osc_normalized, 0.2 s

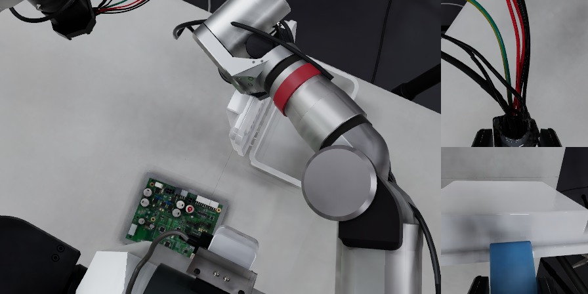R 430 44 286, 14 -23 -96, 99 1 14, 38. L 379 384 313, 6 -7 -100, -75 -66 0, 35. Camera 146 16 1166, 14 6 -99, 41 -91 0

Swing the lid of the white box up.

[0.001, 0.013, 0.000, -0.008, 0.000, 0.001, 0.49, 0.000, 0.000, 0.000, 0.000, 0.000, 0.000, 1.00]
